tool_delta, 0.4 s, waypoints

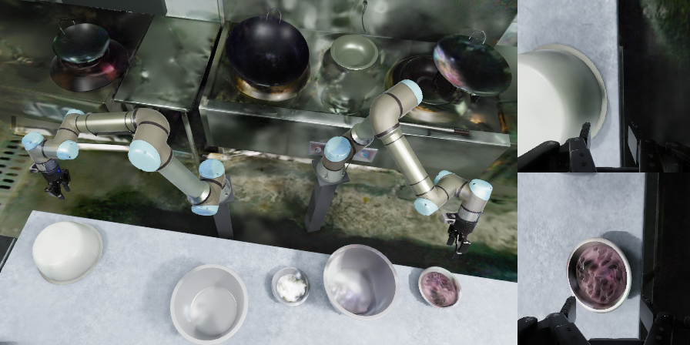R 801 1455 486, -7 87 -49, 12 49 86, 71. L -874 1458 750, 3 96 -26, 20 25 95, 43. Camera 1676, 0 86 51, 100 0 0

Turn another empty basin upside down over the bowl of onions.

R646447495487504495499 L500500500500500500500
